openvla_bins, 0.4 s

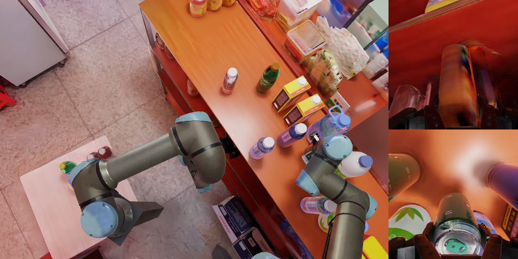R 483 80 1157, 23 9 97, -51 -84 20, 65. L 233 79 1550, 68 0 73, -24 -94 23, 49. Camera 2058, 0 -24 -97

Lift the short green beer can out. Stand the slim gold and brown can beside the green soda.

115 123 75 128 128 128 71 63 152 108 128 128 128 26
